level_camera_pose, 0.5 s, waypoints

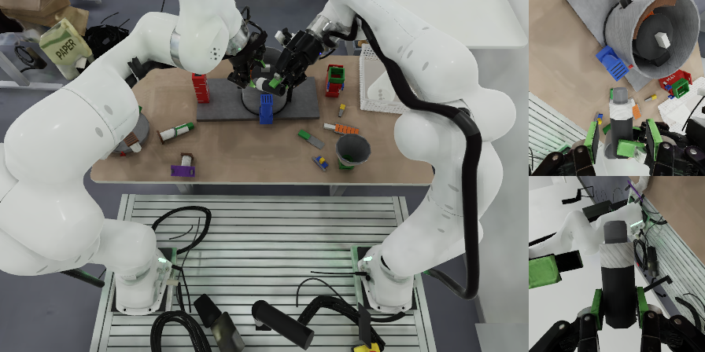R 49 725 621, -65 42 -63, 44 89 14, 34. L -11 690 636, 30 93 23, 47 -35 81, 53. Camera 1009, 2 91 43, 100 -2 0
R512681405435542437544589514034 L497672409530593523547465581053

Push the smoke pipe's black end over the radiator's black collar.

R512681406435541437543589514000 L501683412529593523547465581053
